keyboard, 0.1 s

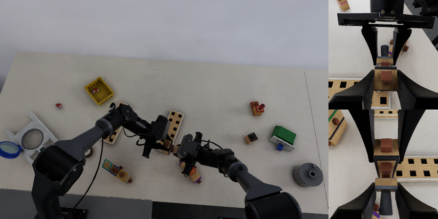R 61 897 202, -65 72 25, 37 0 93, 31. L 14 862 220, 67 70 -26, -36 0 -93, 31. Camera 966, 0 92 39, 100 0 0

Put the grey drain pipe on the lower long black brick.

R> x31 L> x31
